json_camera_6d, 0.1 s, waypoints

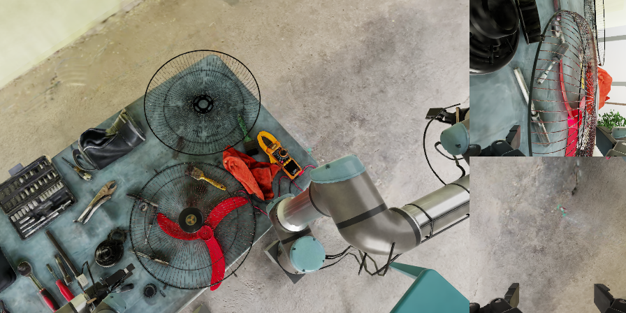R 707 -120 1059, 3 -8 100, -91 -41 0, 88. L -380 418 1141, 68 -43 60, 35 -54 -77, 88. Camera 1289, 0 -28 -96
{"right": {"position": [0.707, -0.120, 1.059], "rotation": [-0.413, 0.907, 0.083, -0.910, -0.415, -0.002], "gripper": 0.088}, "left": {"position": [-0.380, 0.418, 1.141], "rotation": [-0.650, -0.729, 0.215, 0.346, -0.536, -0.770], "gripper": 0.088}}

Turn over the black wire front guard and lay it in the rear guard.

{"right": {"position": [0.707, -0.120, 1.060], "rotation": [-0.412, 0.907, 0.081, -0.911, -0.413, -0.006], "gripper": 0.088}, "left": {"position": [-0.354, 0.403, 1.162], "rotation": [-0.645, -0.732, 0.220, 0.351, -0.539, -0.765], "gripper": 0.088}}
